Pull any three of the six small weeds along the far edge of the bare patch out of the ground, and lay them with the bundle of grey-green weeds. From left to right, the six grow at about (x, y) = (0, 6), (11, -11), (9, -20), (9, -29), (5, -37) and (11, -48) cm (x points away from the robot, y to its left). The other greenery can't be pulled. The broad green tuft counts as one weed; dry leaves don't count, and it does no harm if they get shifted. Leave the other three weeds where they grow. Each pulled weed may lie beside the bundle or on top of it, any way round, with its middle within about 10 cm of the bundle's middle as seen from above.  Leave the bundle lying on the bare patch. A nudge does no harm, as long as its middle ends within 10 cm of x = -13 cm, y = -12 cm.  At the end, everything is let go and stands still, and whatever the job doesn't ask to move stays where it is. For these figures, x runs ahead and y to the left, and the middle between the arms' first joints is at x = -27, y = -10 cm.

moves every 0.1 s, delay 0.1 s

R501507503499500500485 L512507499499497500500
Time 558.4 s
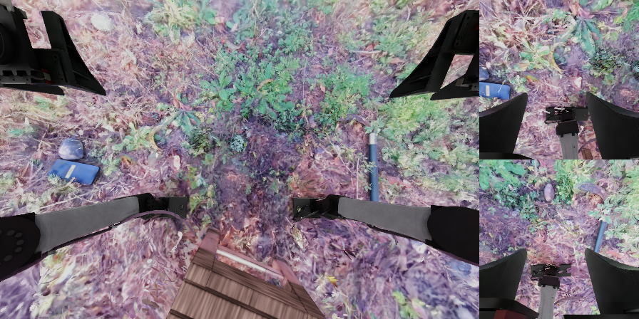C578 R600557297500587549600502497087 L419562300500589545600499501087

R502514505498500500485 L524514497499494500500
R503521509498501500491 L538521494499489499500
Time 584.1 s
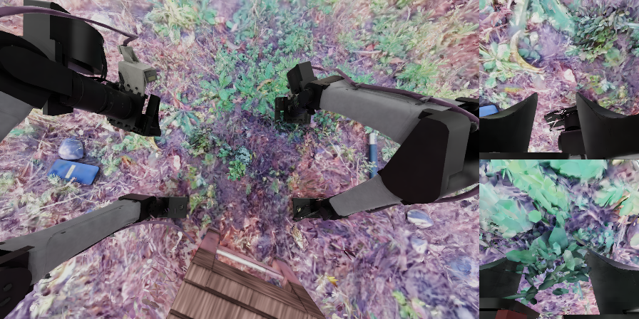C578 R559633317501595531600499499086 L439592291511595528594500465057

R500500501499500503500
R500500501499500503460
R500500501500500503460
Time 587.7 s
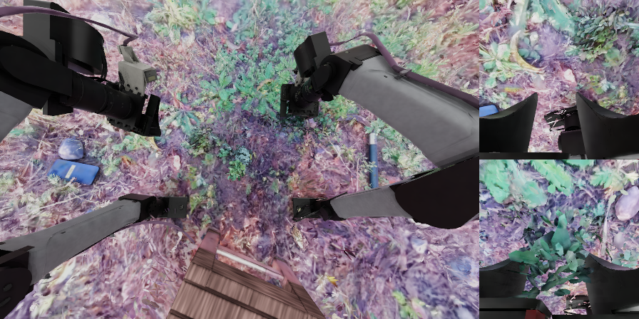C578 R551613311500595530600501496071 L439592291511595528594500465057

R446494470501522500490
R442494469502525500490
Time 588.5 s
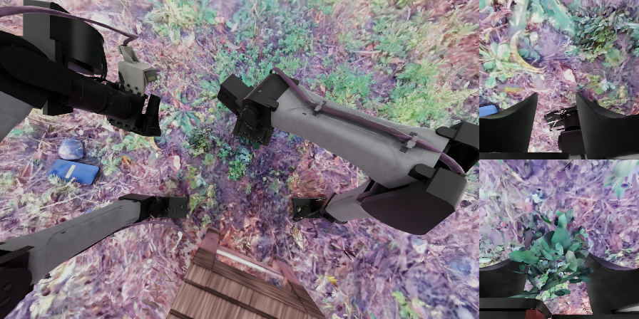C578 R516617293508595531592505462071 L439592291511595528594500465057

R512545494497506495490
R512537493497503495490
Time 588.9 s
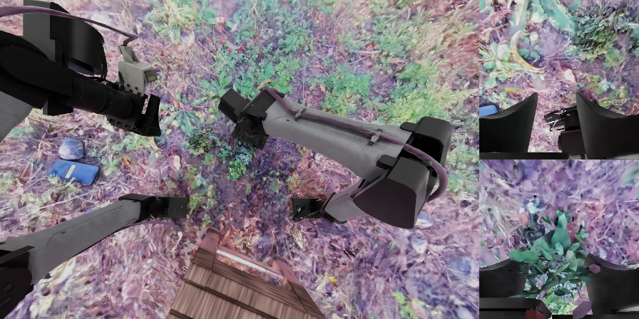C578 R516625294509594532590506457071 L439592291511595528594500465057

R512520491496501494490
R512520491496500494490
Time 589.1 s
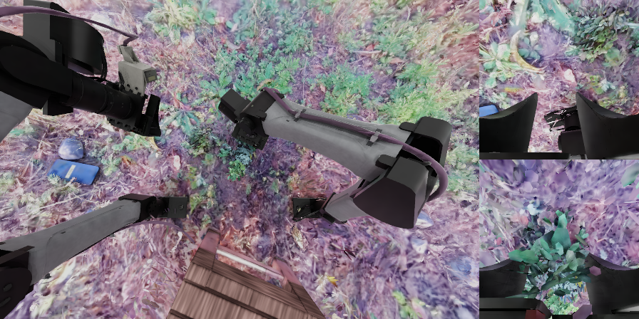C578 R516625294509594532590506457071 L439592291511595528594500465057

R512519491496500494490
R512519491496500494490
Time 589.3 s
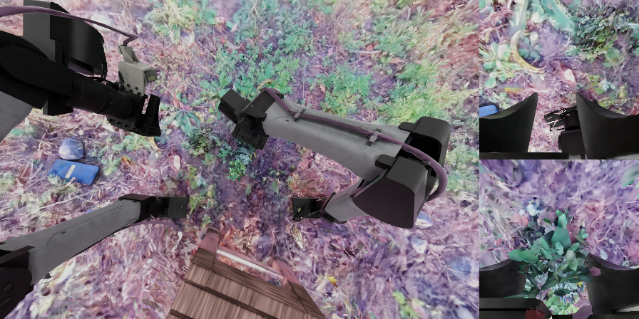C578 R516625294509594533590506457071 L439592291511595528594500465057

R511518491495500495490
R508514492496499496490
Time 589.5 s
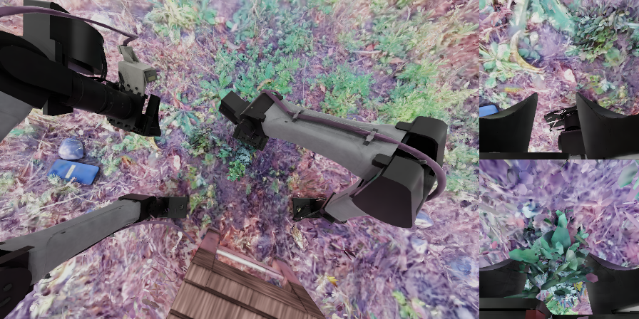C578 R519629292514594530590501456071 L439592291511595528594500465057

R501501497
R500497499
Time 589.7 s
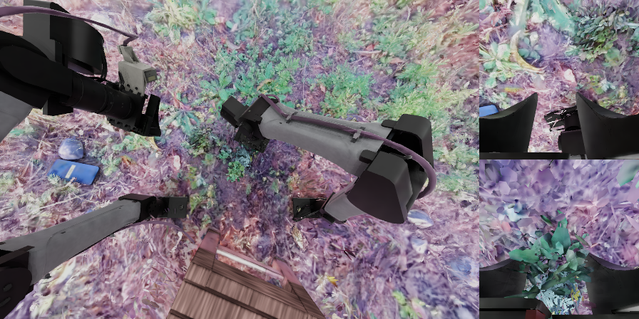C578 R519630292515595529590500456071 L439592291511595528594500465057

R500497499
R500497499
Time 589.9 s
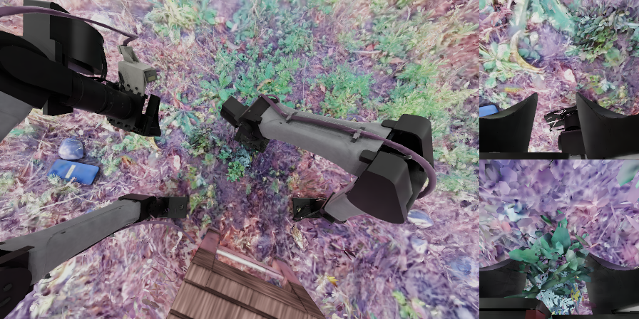C578 R519630292515595529590500456071 L439592291511595528594500465057

R500497499
R500497499
R500497499
R499497499
R499497500
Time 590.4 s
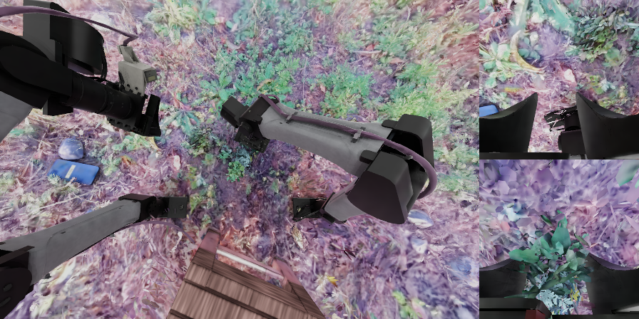C578 R519630292515595529590499457071 L439592291511595528594500465057

R499497500
R499497500500500501516
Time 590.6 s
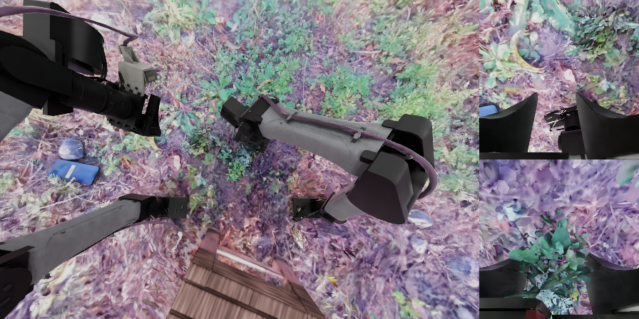C578 R519630292515595529590499457071 L439592291511595528594500465057

R498498500500500501516
R498498501500500501513
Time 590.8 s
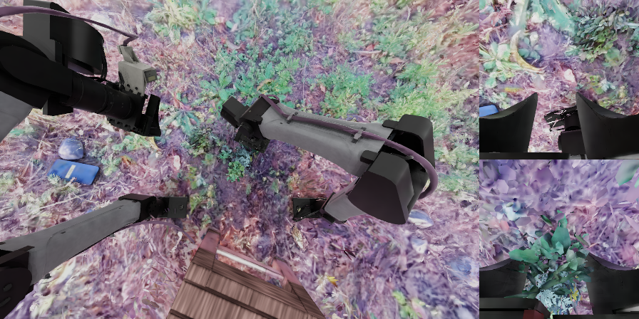C578 R519630291514595528590499457085 L439592291511595528594500465057

R499497502
R499497503
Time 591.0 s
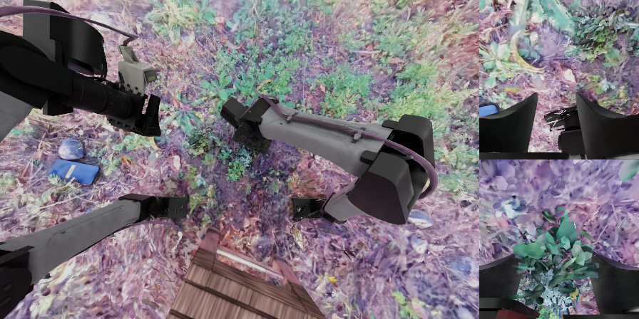C578 R519630291514595528590499457086 L439592291511595528594500465057

R499497503
R499484504
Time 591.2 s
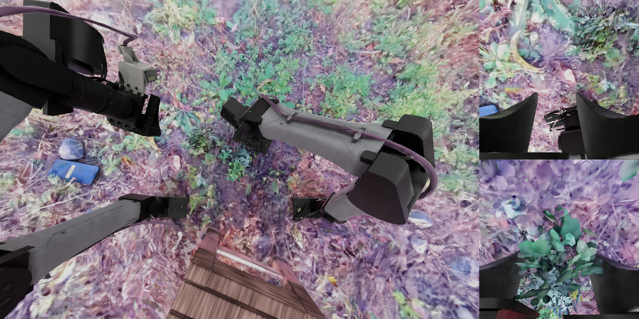C578 R519630291514595528590499457086 L439592291511595528594500465057

R499472504
R495453507503501502500
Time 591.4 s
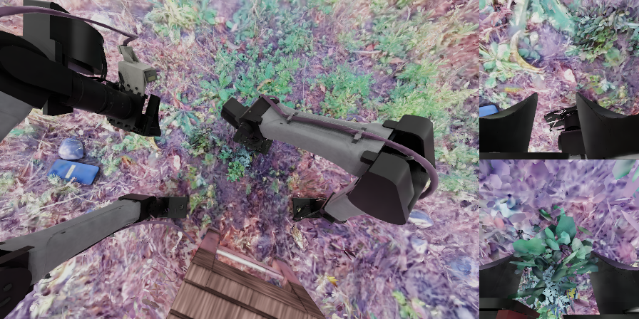C578 R521629289517595525590495457086 L439592291511595528594500465057

R491440511505501505500
R499433512505501505500
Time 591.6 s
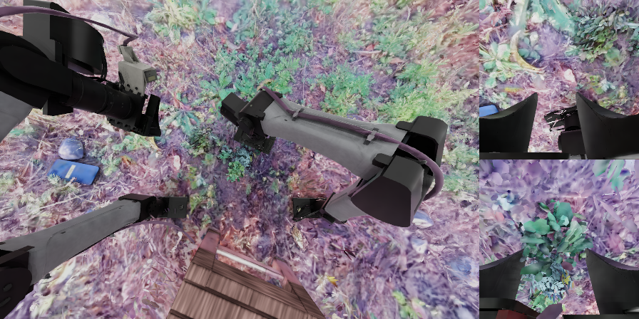C578 R521620290517595525590495457086 L439592291511595528594500465057

R508431512505501504500
R526440512504501504500
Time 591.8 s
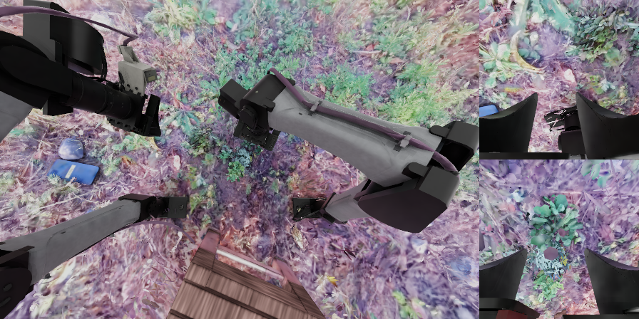C578 R522609289516595526591496458086 L439592291511595528594500465057

R540450515504501504500
R551461515503501503500
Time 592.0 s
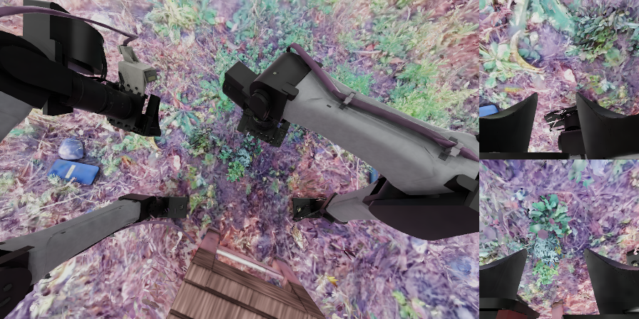C578 R528600291514595527590499456086 L439592291511595528594500465057

R553468512
R549478507
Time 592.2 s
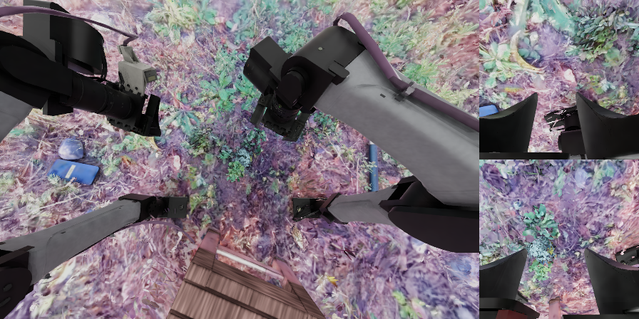C578 R537593293512595530589503455086 L439592291511595528594500465057

R545486503498497498500
R528496501498497498500
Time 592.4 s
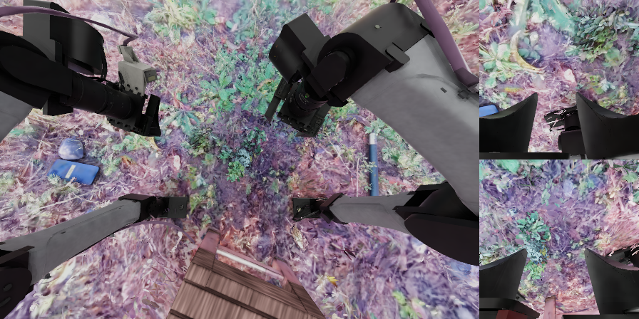C578 R545589294512594530589503455086 L439592291511595528594500465057

R514501501497497498500
R505504500497498499500
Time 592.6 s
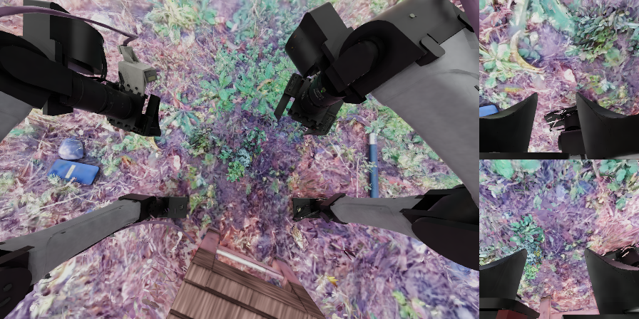C578 R548588294513594530590502457086 L439592291511595528594500465057

R503505501
R503505502
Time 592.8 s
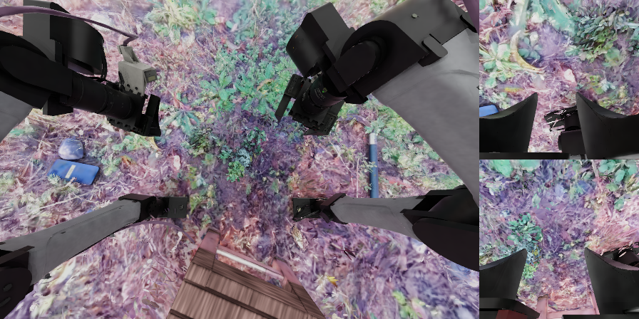C578 R548588293512595530591502458086 L439592291511595528594500465057

R503504502
R502504502
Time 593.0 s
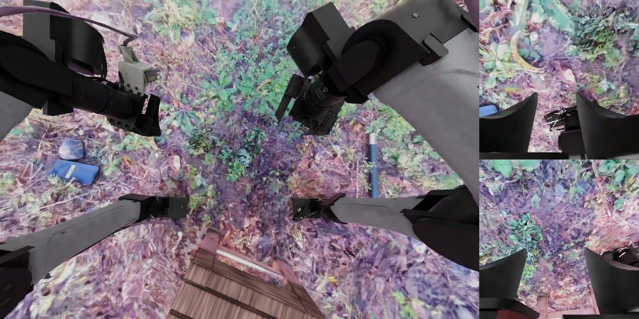C578 R548588293512595530591502458086 L439592291511595528594500465057

R501504501
R500504501
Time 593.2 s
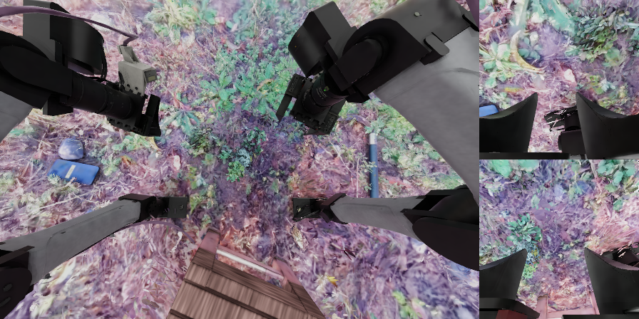C578 R548588294512595529590502457086 L439592291511595528594500465057

R500504501
R500503501
R500503501
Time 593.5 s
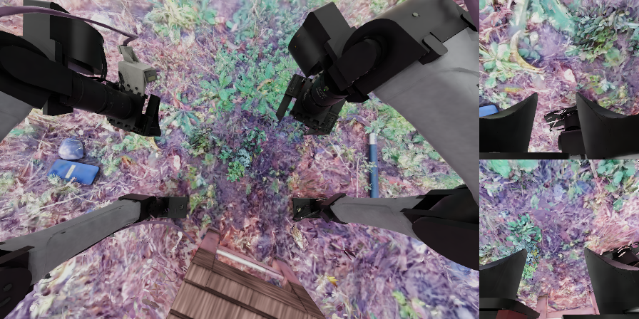C578 R548589294513595529590501457086 L439592291511595528594500465057

hold
hold
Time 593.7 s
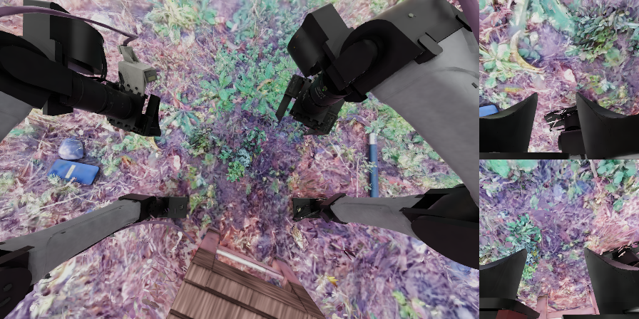C578 R548589294513595528590501457086 L439592291511595528594500465057

hold
hold
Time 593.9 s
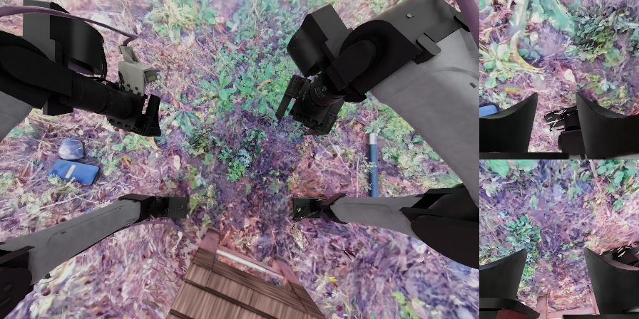C578 R548589294513595528590501457086 L439592291511595528594500465057

hold
hold
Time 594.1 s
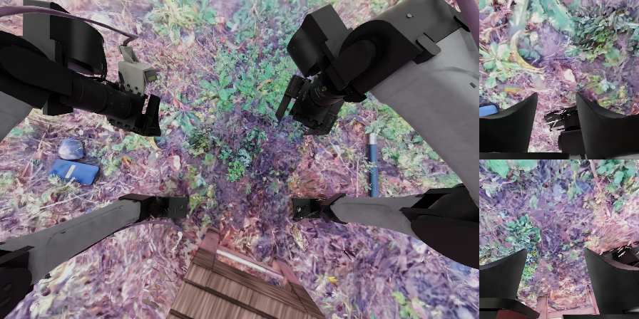C578 R548589294513595528590501457086 L439592291511595528594500465057

hold
hold
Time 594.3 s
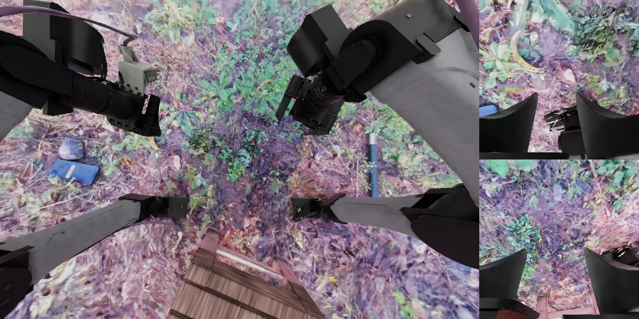C578 R548589294513595528590500457086 L439592291511595528594500465057

hold
hold
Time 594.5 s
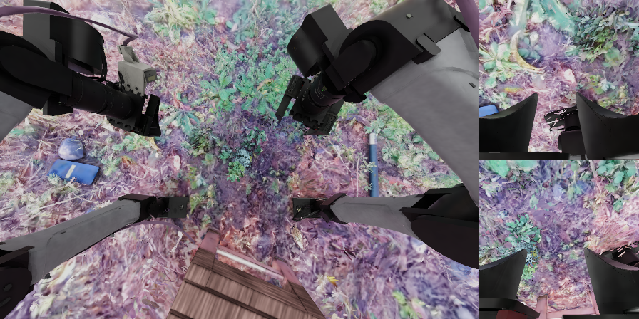C578 R548589294513595528590500457086 L439592291511595528594500465057

hold
hold
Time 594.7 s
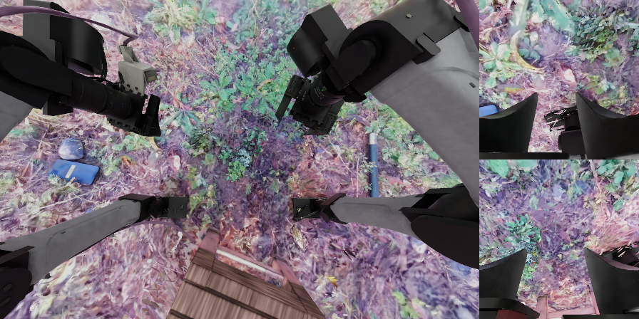C578 R549589294513595528590500457086 L439592291511595528594500465057

hold
hold
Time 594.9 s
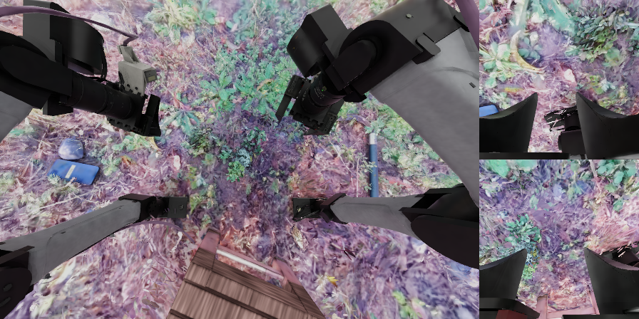C578 R549589294513595528590500457086 L439592291511595528594500465057

done
